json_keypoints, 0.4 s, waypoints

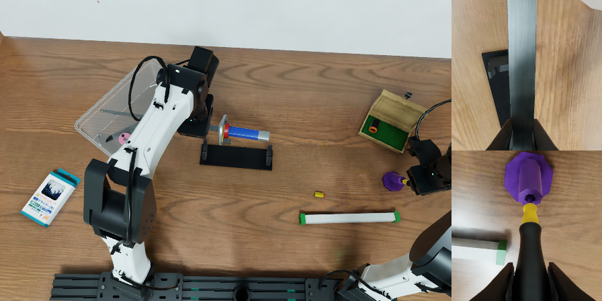R 261 -433 118, 4 -7 -100, 24 -97 8, 24. L 379 124 176, 18 -6 -98, 97 -15 19, 14. Camera -23 57 933, 41 0 -91, 4 -100 2
{"right": {"points": [256.4, -423.9, 237.1, 256.0, -411.1, 115.8, 266.5, -454.1, 119.3]}, "left": {"points": [357.4, 131.4, 293.5, 395.3, 121.2, 178.9, 362.4, 126.2, 172.6]}}

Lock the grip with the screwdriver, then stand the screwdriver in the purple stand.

{"right": {"points": [257.1, -424.6, 234.1, 256.8, -417.5, 113.3, 264.2, -447.7, 115.5]}, "left": {"points": [357.5, 131.6, 293.4, 388.6, 122.3, 177.4, 369.1, 125.3, 173.7]}}
